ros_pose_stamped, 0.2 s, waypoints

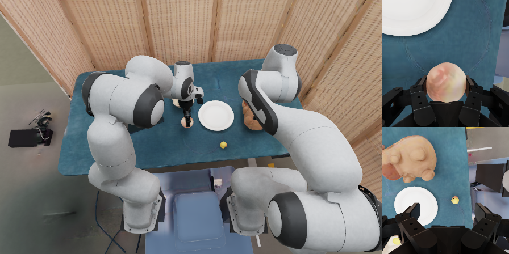R 329 -253 307, 0 2 -100, -100 2 0, 85. L 391 42 93, -34 -6 -94, -93 -14 34, 54. Camera -193 20 1086, 48 0 -88, 2 -100 1
right_pose: {position: {x: 0.3287, y: -0.2529, z: 0.3071}, orientation: {x: -0.699, y: 0.715, z: 0.007, w: 0.005}}
right_gripper: {position: 0.0849}
left_pose: {position: {x: 0.3912, y: 0.0416, z: 0.0927}, orientation: {x: 0.748, y: -0.640, z: -0.109, w: 0.135}}
left_gripper: {position: 0.0543}

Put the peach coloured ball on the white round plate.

left_pose: {position: {x: 0.4179, y: 0.0004, z: 0.0942}, orientation: {x: 0.753, y: -0.632, z: -0.121, w: 0.136}}
left_gripper: {position: 0.0140}
